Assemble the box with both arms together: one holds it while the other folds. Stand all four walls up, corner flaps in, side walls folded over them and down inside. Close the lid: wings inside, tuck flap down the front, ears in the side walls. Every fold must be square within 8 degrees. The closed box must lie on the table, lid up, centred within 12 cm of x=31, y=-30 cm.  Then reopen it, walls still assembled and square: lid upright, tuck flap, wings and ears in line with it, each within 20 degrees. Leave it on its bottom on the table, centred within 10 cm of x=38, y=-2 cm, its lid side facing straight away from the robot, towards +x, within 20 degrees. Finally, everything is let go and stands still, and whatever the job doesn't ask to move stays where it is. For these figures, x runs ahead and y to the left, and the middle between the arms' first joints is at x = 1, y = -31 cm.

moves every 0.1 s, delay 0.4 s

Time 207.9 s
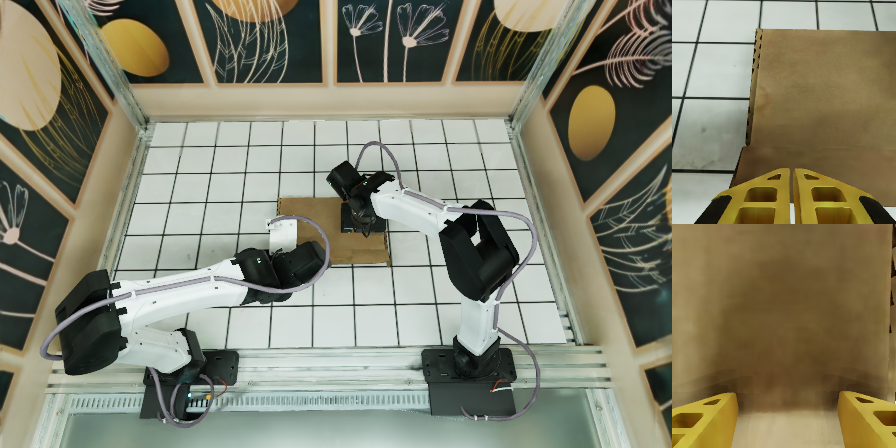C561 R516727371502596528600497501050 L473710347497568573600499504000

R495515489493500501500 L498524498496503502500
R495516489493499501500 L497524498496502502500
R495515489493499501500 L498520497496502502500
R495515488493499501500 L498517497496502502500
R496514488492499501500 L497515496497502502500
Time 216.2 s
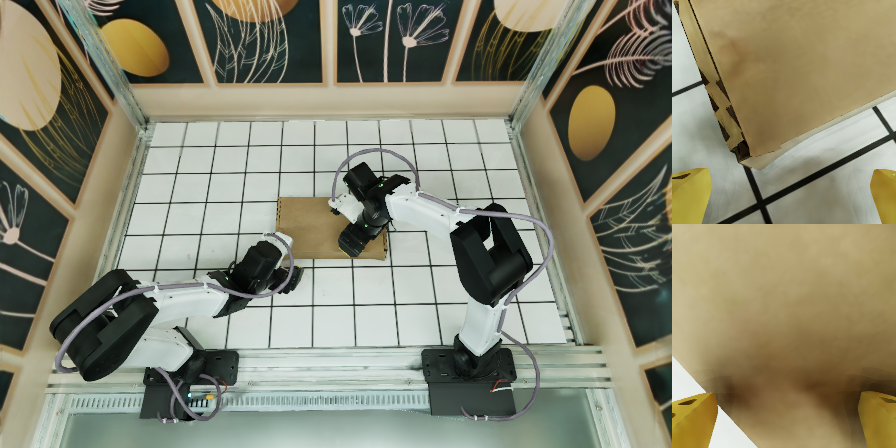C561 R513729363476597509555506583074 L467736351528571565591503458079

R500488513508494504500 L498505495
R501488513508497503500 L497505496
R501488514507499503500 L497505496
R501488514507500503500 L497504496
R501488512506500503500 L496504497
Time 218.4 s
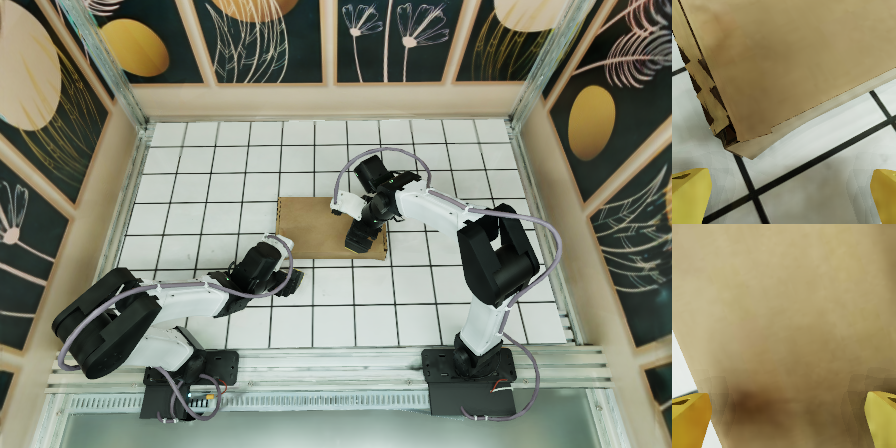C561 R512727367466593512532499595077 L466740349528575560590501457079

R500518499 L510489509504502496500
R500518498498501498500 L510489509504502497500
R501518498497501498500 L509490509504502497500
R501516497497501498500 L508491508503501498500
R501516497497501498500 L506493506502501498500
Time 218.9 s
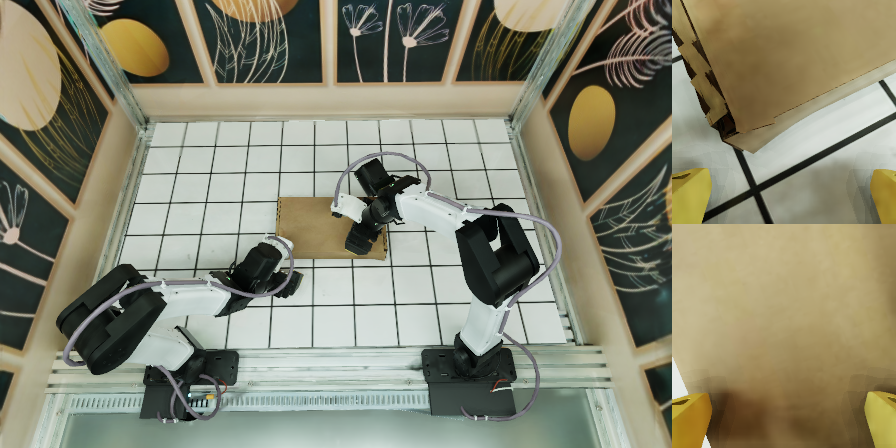C561 R512729367465593514532498595077 L466740349528575559590501457079

R502516496496501497500 L503497503
R502516496496501497500
R502515496496501497500
R502514497497501498500
R502513497497502498500
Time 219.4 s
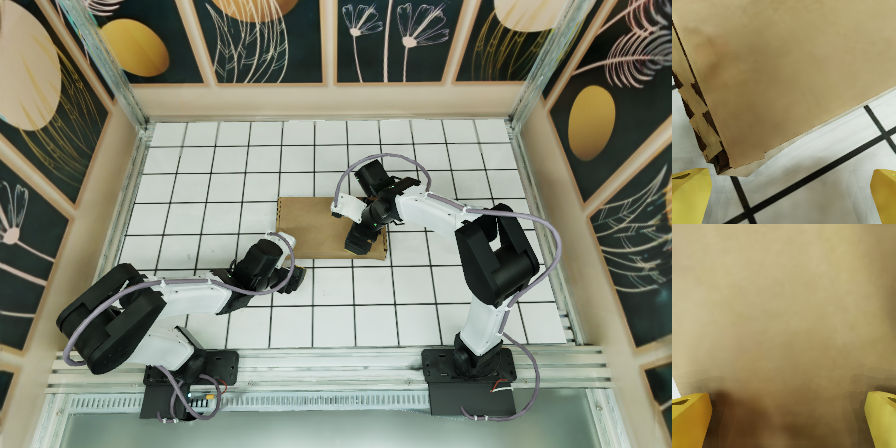C561 R512730368465592514532498595077 L469737351531572562589500455079

R503513498497502497500
R503513497497501497500
R503513498498501497500
R503513498498501497500
R503513498498501497500
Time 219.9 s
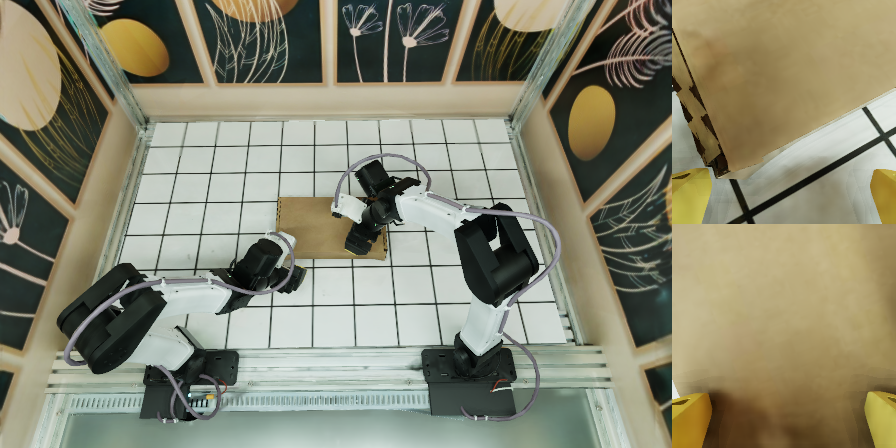C561 R512730368464592514533499594077 L469738351531572561589500455079

R503513498498501497500
R503513498498501497500
R503513498498501497500
R503513498498501497500
R503513498498501497500 L503501499
R503513498498501497500 L506502498
R503513498498501497500 L509501499
R503513498498501497500 L511498500
R503513498498501497500 L511496501
R503513498498501497500 L508496501502498499500
R503513498498501497500 L508496500
R503513498498501497500 L508495499
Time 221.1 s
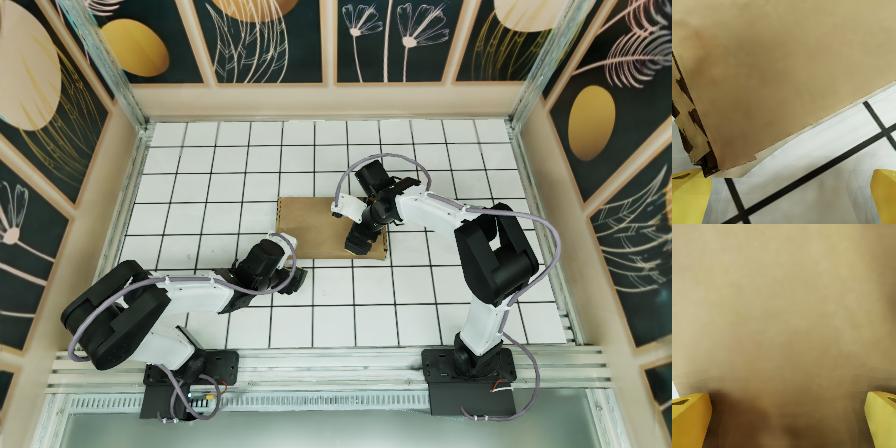C561 R512730368464592514533499594077 L470739351530574560589500454079

R503513498498501497500 L508495497
R503513498498501497500 L508495496
R503513498498501497500 L508494494
R503513498498501497500 L507494493
R503513498498501497500 L506493493
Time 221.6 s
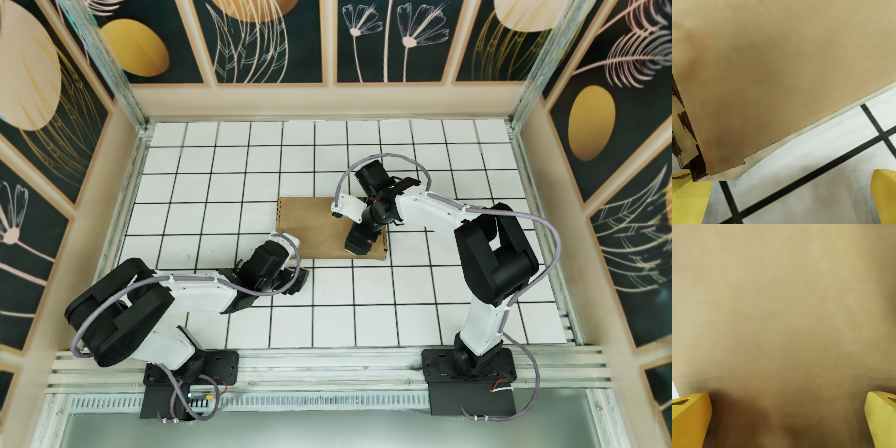C561 R512730368464592514533499594077 L470739351529574561590502456079

R503513498498501497500 L506492492
R503513498498501497500 L505491490
R503513498498501497500 L505490489
R503513498498501497500 L505491491501501497500
R503513498498501497500 L505492493502501497500
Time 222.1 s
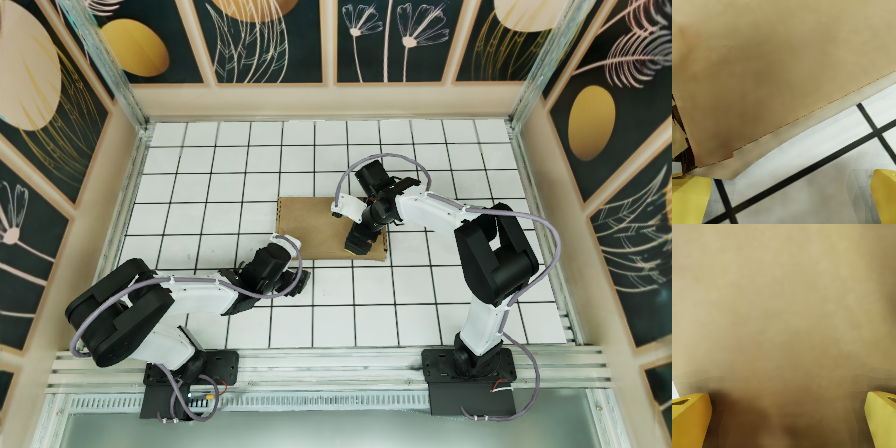C561 R512730368464592514533499594077 L470739349528574561590502456079

R503513498498501497500 L505493495502501497500
R503513498498501497500 L505493495502501497500
R503513498498501497500 L505493496502501497500
R503513498498501497500 L505493496502501497500
R503513498498501497500 L505494497502501497500
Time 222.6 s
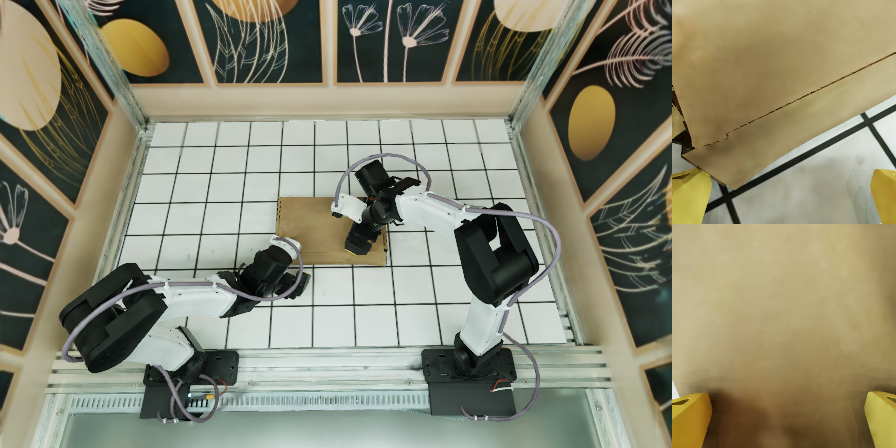C561 R512730368464592514533499594077 L471739348528574561590502456079

R503513498498501497500 L505495498501501497500
R503513498498501497500 L505496500
R503513498498501497500 L504497501
R503513498498501497500 L504497501
R503513498498501497500 L504497501
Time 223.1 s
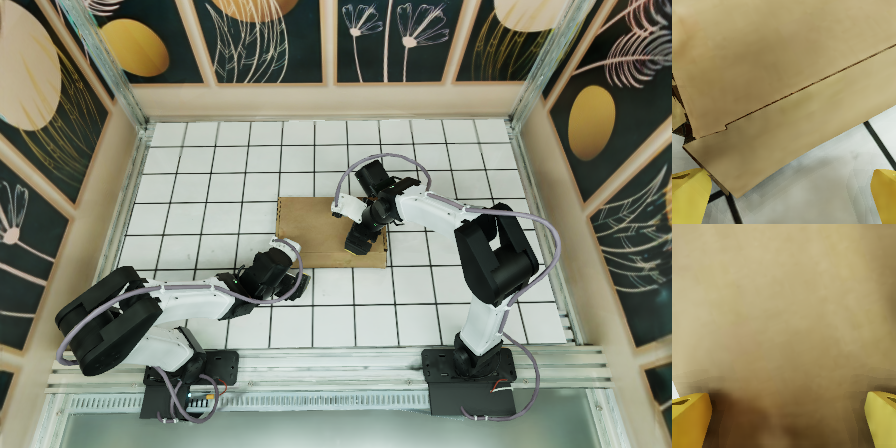C561 R512730368464592514533499594077 L471738347528574562590502457079

R503513498498501497500 L504497501
R503513498498501497500 L504497501
R503513498498501497500 L504498501
R503513498498501497500 L504498501
R503513498498501497500 L504498501
R503513498498501497500 L503498501
R503513498498501497500 L503498501
R503513498498501497500 L503496500
R503513498498501497500 L503495498
R503513498498501497500 L503493495
R503513498498501497500 L503491493
R503513498498501497500 L504490492
R503513498498501497500 L504489492
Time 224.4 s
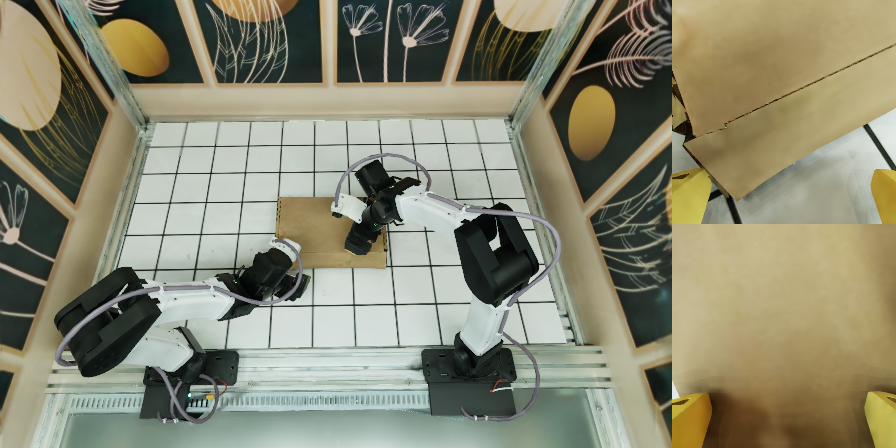C561 R512730368464592514533499594077 L471737346528573562590501457080

R503513498498501497500 L504489493
R503513498498501497500 L504490493
R503513498498501497500 L504493495
R503513498498501497500 L504493495
R503513498498501497500 L504492496
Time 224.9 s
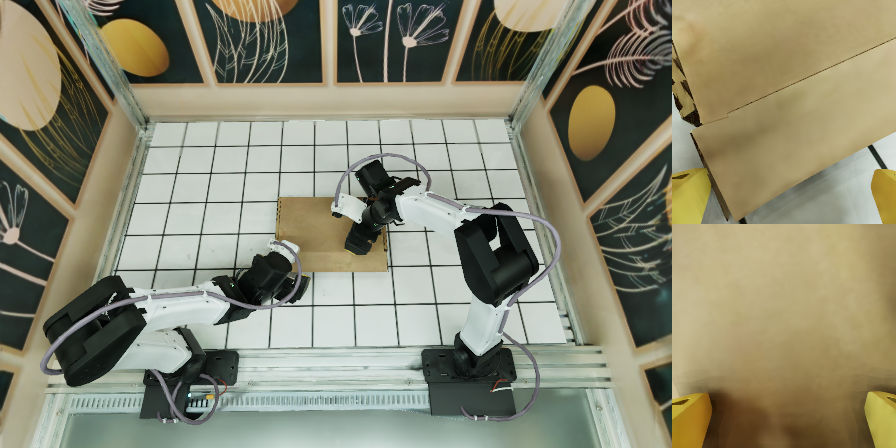C561 R512730368464592514533499594077 L471734344528572563591502458080

R503513498498501497500 L504492496
R503513498498501497500 L503493497497501501500
R503513498498501497500 L503493498497501501500
R503513498498501497500 L503495499497501501500
R503513498498501497500 L502496499497501502500
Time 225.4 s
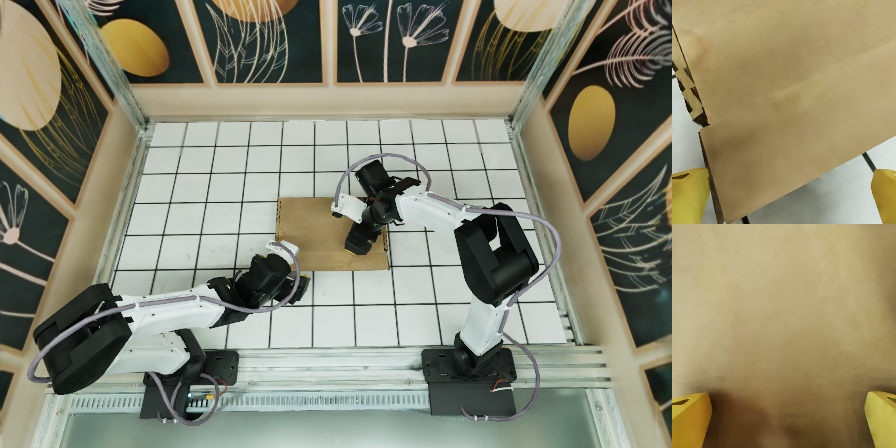C561 R512730368464592514533499594077 L471731343530571564590501457080

R503513498498501497500 L502497499497501502500
R503513498498501497500 L502498499497501502500
R503513498498501497500 L502498499
R503513498498501497500 L502498499
R503513498498501497500 L502499499
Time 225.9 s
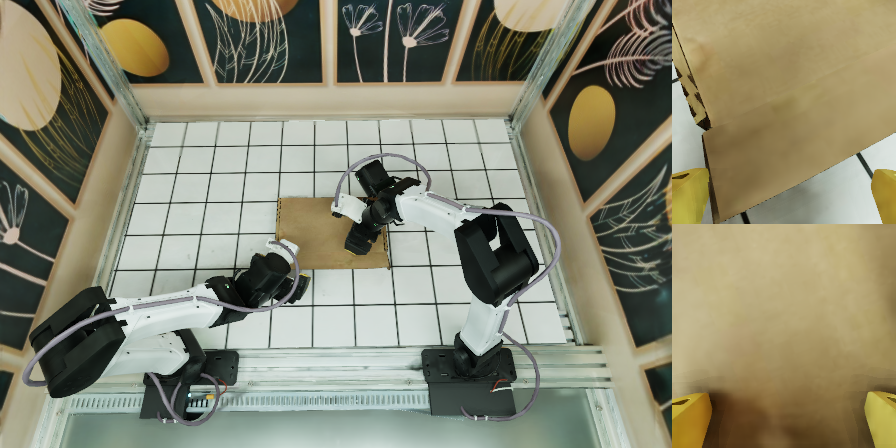C561 R512730368464592514533499594077 L471730343530571564590501457080

R503513498498501497500 L502500499
R503513498498501497500 L502501498
R503513498498501497500 L502501499
R503513498498501497500 L501502499
R503513498498501497500 L501502499
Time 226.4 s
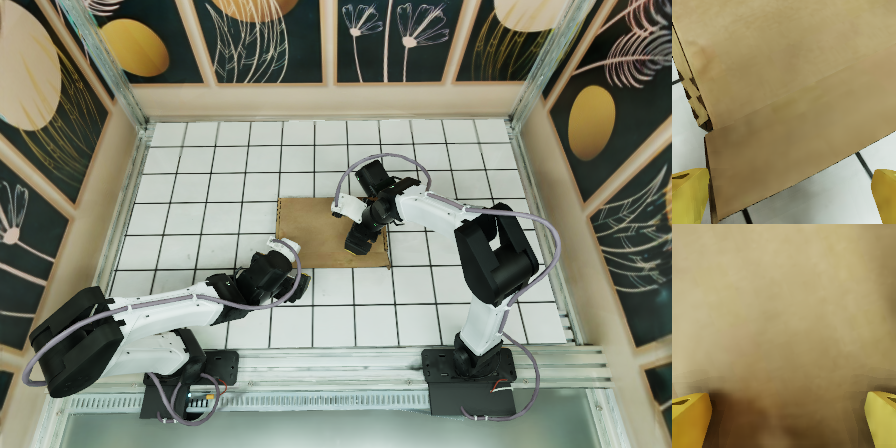C561 R512730368464592514533499594077 L471729343529572563590502457080

R503513498498501497500 L501502499
R503513498498501497500 L501502499
R503513498498501497500 L501501499
R503513498498501497500
R503506498498501497500 L493502498
R503499498498501497500 L485502496
R503488498498501497500 L480500498495499492500
R503477498498501497500 L474500499492499487500
R499470492506497499500 L466505502488497486493
R495464488514493502500 L460515499485496488493
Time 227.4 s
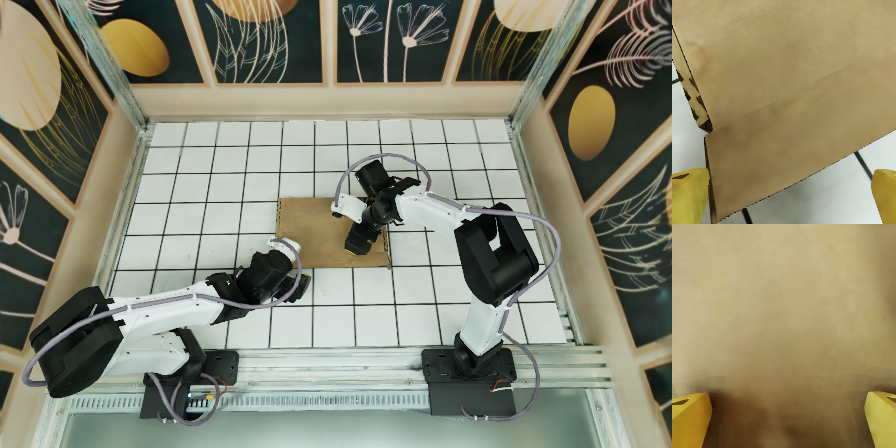C561 R512730368464592514533499594077 L472728343530573562590500456080

R492461481522490504493 L462521495482498489485
R490457481527488506493 L465524492480499489488
R486459485531487507492 L470526493479499488483
R484463488532488508500 L474528493478500487489
R482469488533488508494 L480529496477500486483
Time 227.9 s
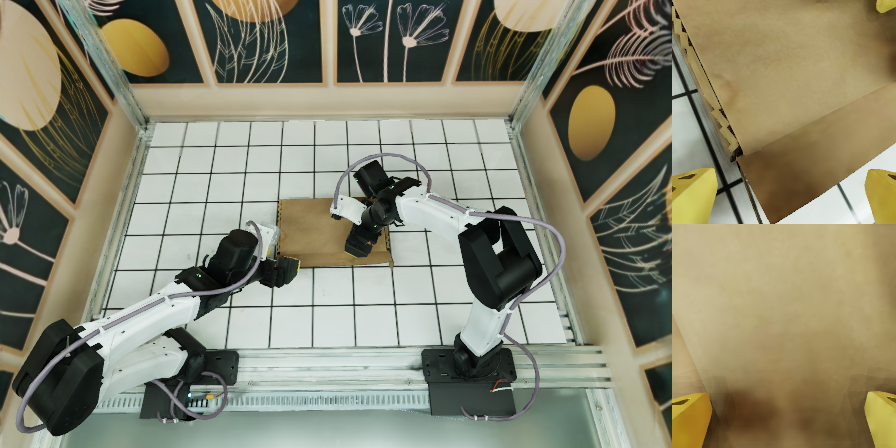C561 R512726362464592515529496596075 L467720348552565556585468458068

R481471488533488508500 L484522501479500484488
R479471489534489510494 L490515508482499482483
R478470490535489511495 L492511512484498482488
R477471491535490512493 L494512512484497482483
R476472492536490513500 L494513512482496481488
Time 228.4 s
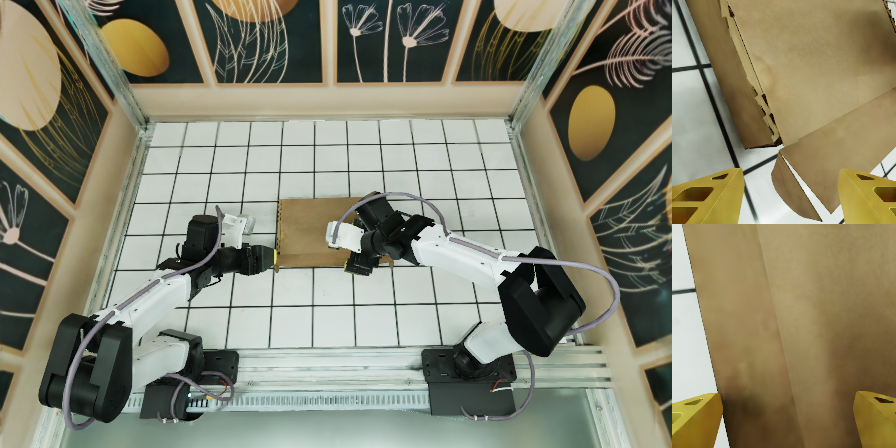C561 R507721350454583531512471595064 L460725350568561540573439469040

R476477496536491514494 L493514512481495481492
R477480499536491515500 L493514513480495481500
R479482508534492516494 L493513511480495482500
R480483514531493516500 L493513509481495484500
R481481516528494516500 L493513506482494487500
